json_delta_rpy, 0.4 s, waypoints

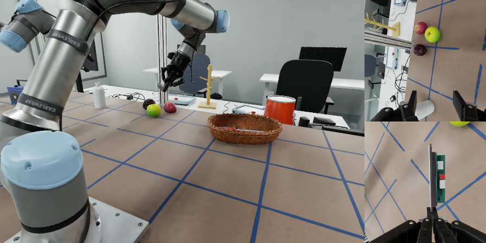R 630 -248 216, -34 40 -85, 61 -59 -52, 3. L 539 111 311, 68 -10 -72, -73 -14 -67, 58. Camera -184 -728 420, 84 40 -36, 43 -90 1

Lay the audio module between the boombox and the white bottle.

{"right": {"position": {"x": -30.6, "y": 165.5, "z": 15.8}, "rotation": {"roll": 6.5, "pitch": 3.1, "yaw": 9.5}, "grip": 0.00}, "left": {"position": {"x": 31.1, "y": -36.4, "z": -25.7}, "rotation": {"roll": 14.6, "pitch": -11.9, "yaw": -31.8}, "grip": 0.53}}
